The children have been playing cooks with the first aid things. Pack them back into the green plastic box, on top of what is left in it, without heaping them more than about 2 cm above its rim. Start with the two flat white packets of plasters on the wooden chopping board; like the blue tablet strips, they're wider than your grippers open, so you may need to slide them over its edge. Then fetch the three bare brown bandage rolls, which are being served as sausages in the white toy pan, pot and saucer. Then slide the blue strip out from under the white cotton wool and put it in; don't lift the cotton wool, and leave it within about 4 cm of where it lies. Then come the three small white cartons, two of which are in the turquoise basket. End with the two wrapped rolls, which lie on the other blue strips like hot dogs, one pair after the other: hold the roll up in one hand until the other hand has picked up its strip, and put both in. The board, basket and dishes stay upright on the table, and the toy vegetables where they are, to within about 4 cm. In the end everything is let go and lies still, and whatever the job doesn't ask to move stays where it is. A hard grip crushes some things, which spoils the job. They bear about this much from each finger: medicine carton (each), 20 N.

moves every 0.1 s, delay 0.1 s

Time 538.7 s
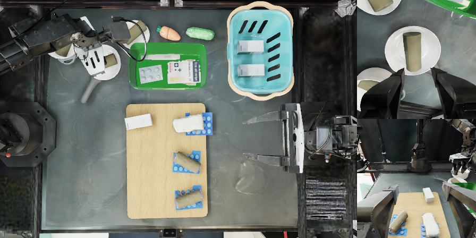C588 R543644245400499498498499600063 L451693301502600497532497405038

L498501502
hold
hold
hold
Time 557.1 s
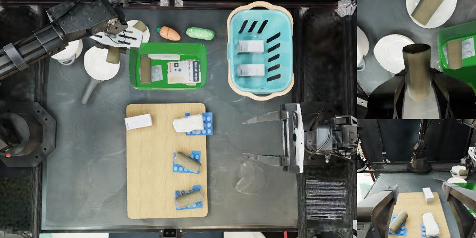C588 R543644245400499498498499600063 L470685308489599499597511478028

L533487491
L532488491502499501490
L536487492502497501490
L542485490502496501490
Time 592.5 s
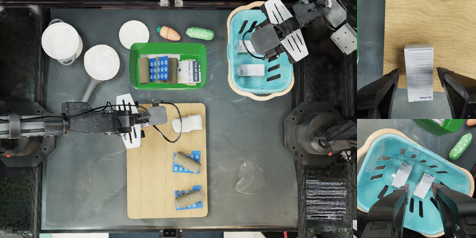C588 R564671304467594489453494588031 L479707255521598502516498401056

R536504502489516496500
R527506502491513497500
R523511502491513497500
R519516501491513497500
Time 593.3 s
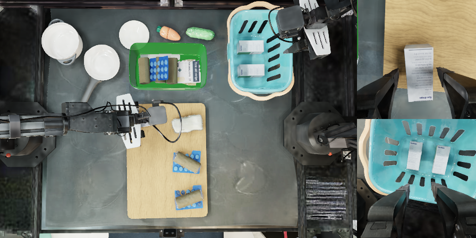C588 R578674305469594484481510598031 L479707255521598502516498401056

R503519500494505498500
R503517501494505498500
R503517501495505498500
R503517501494505499500
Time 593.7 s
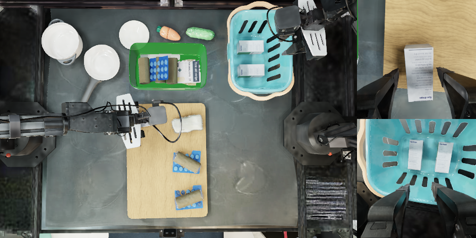C588 R579678305469594483487513598031 L479707255521598502516498401056

R503516500495504499500
R502513500496503499500
R501511500496501499500
R501509500496500499500
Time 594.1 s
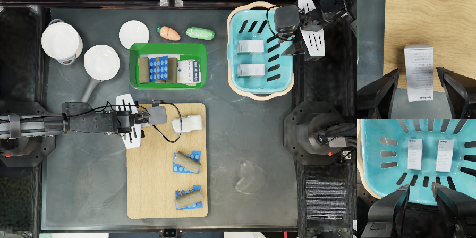C588 R579680305468593483490515598031 L479707255521598502516498401056

R501508500496500499500
R501508500497500499500
R501507501
R501506501
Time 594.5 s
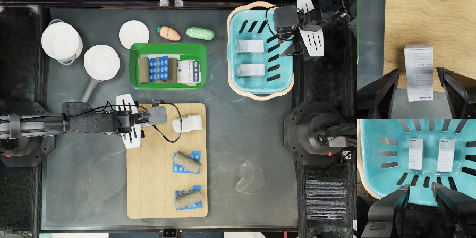C588 R579681305469593481490517598031 L479707255521598502516498401056

R501503500
hold
hold
hold
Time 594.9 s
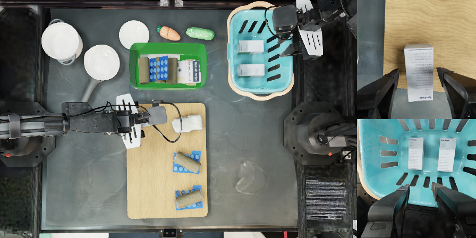C588 R579681305469593480490518598031 L479707255521598502516498401056

L501500500500500500495
L500500500500500500495
L500500500500500500494
L501499500500500500494
L500500500500500500494
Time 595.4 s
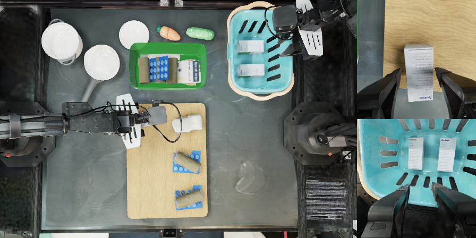C588 R580681305469593480490518598031 L479707255521598502516498401048

L500500500500500500494
L500500500500500500494
L500500500500500500494
L500500500500500500494
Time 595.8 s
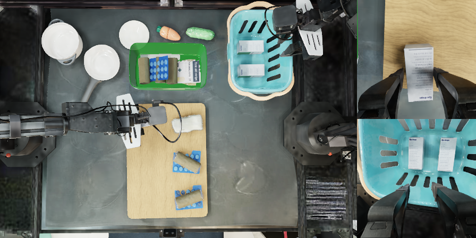C588 R580682305469593480490518598031 L479707255521598502516498401040

L500500500500500500494
L500500500500500500494
L500500500500500500494
L500500499500500500495
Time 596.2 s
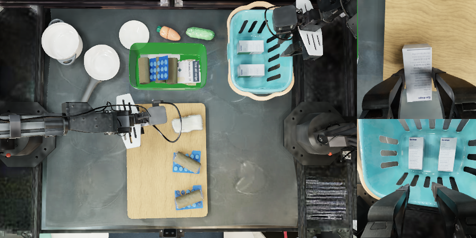C588 R580682305469593480490518598031 L479707255521598502516498401036

L500500499500500500495
L500500499500501500507
hold
L498485499
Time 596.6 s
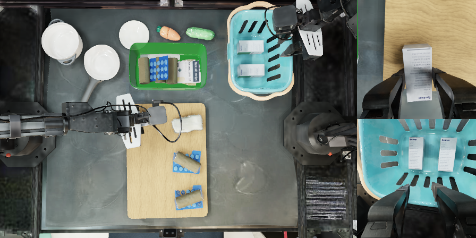C588 R580682305469593480490518598031 L479707255521598502516498401035

L495471499500502500500
L499458500501509498500
L505451502501516496500
L510456505502520495500
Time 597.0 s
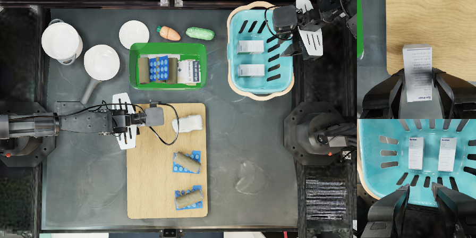C588 R580682305469593480490518598031 L476698254518598500505499400035

L513461509502520495500
L517468514501520495500
L520472518501521495500
L525477523501520495500
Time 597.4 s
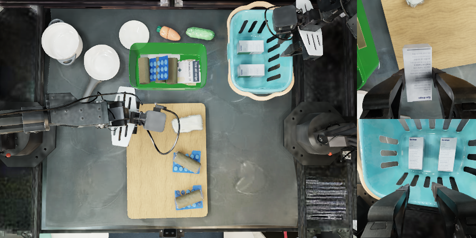C588 R580682305469593480490518598031 L479688258522598496477501403035

L528483525502520496500
L530489527502520496500
L531491528501520496500
L531492530501520496500
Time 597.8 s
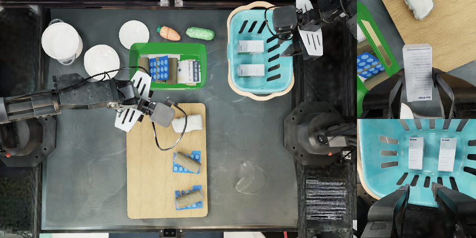C588 R580682305469593480490518598031 L487685267523597492452504412035

L532492531501520497500
L532492530501520496500
L532491529502521496500
L532491530502521496500
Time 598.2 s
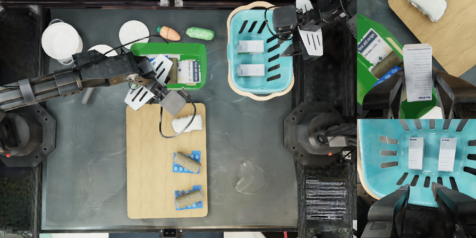C588 R580682305469593480490518598031 L496685278522597488430507429035

L532490529501521496500
L531491528501520496500
L529492528501520496500
L527495525502521495500
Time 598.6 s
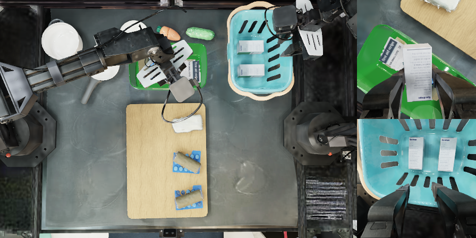C588 R580682305469593480490518598031 L505686289520597484414510450035

L524499523502521496500
L521503518501521496500
L517508515501521496500
L513514510501521495500
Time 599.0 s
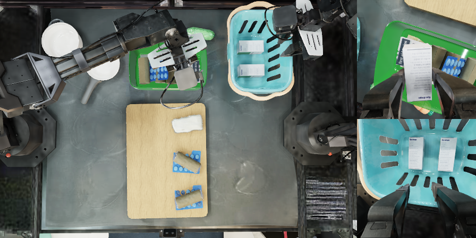C588 R580682305469593480490518598031 L511691297517596480404512475035

L510518508502521495500
L508520503502517496500
L508517501501512496500
L507513499501509496500
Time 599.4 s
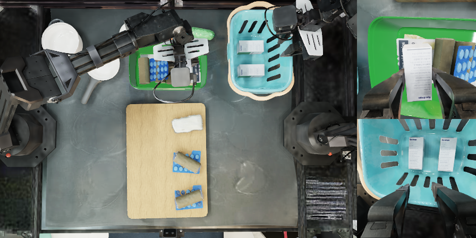C588 R580682305469593480490518598031 L513701299515596478401515498035

L505510498500506497500
L504508496500503498500
L504506496
L503504496
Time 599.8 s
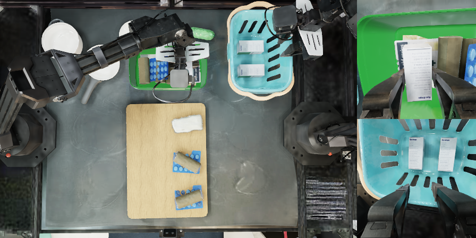C588 R580682305469593480490518598031 L514706299515596478401516502035

L503502495
L503502495
L504502494
L504502493
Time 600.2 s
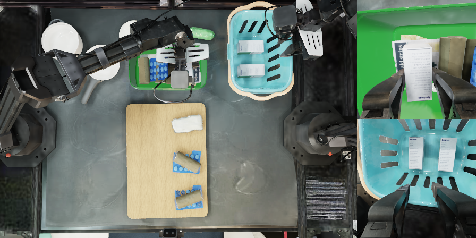C588 R580682305469593480490518598031 L514709299515596478401516501035

L504499493
L503499493
L503498493
L503498493
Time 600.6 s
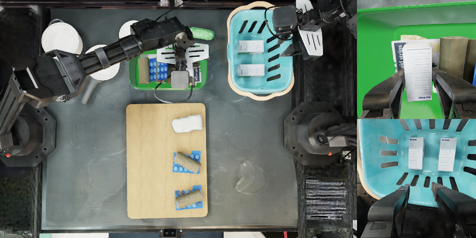C588 R580682305469593480490518598031 L515709299516596479401517501035

L503498493
L503498493
L503498494
L502498494
L502498494
L501499495
